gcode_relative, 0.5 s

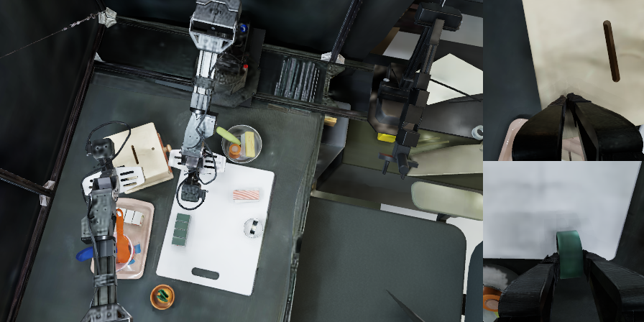R 10 -161 57, 0 -3 -100, 100 6 0, 19. L 212 -85 123, 18 -45 -88, -91 -41 2, 0. Camera -154 107 1286, 4 -24 -97, -98 -20 1

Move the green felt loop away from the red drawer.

T1 G91 G1 X-22.2 Y52.0 Z-2.0 A0.1 B0.1 C1.1 S14.3
T2 G91 G1 X-0.5 Y-0.3 Z0.0
